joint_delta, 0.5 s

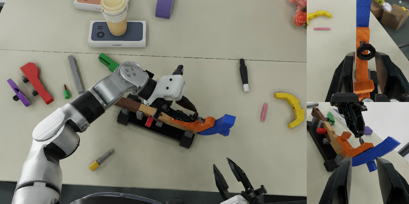R joints 4 -102 66 -35 0 -37 -60, 181 -145 142, 85 53 -8, 48 -69 55, 26. L joints -68 27 -51 31 -38 8 -68, 292 -74 129, -23 -89 -40, -97 24 2, 22. Camera 62 -18 683, 41 6 -91, 14 -99 0

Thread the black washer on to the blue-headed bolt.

R500500500500500500500501 L500474490501510510533489
